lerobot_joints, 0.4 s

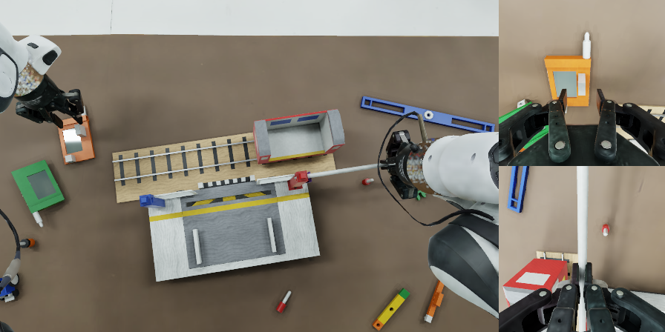R joints 106 -34 -83 -119 -41 118 122, 565 -279 176, 18 1 -98, -97 -15 -18, 8. L joints -2 40 1 -69 -4 97 -9, 683 433 76, -22 -7 -97, 23 -97 2, 43. Camera 454 15 873, 15 -1 -99, 0 -100 1
{"right_j1.pos": 105.7, "right_j2.pos": -33.6, "right_j3.pos": -83.4, "right_j4.pos": -119.2, "right_j5.pos": -41.2, "right_j6.pos": 118.2, "right_j7.pos": 122.4, "right_grip.pos": 9, "left_j1.pos": -1.5, "left_j2.pos": 40.1, "left_j3.pos": 1.2, "left_j4.pos": -68.8, "left_j5.pos": -4.3, "left_j6.pos": 96.5, "left_j7.pos": -9.4, "left_grip.pos": 49}

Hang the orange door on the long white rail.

{"right_j1.pos": 105.7, "right_j2.pos": -33.6, "right_j3.pos": -83.4, "right_j4.pos": -119.2, "right_j5.pos": -41.2, "right_j6.pos": 118.1, "right_j7.pos": 122.4, "right_grip.pos": 0, "left_j1.pos": -1.8, "left_j2.pos": 40.4, "left_j3.pos": 1.3, "left_j4.pos": -74.2, "left_j5.pos": -4.4, "left_j6.pos": 102.2, "left_j7.pos": -9.2, "left_grip.pos": 50}
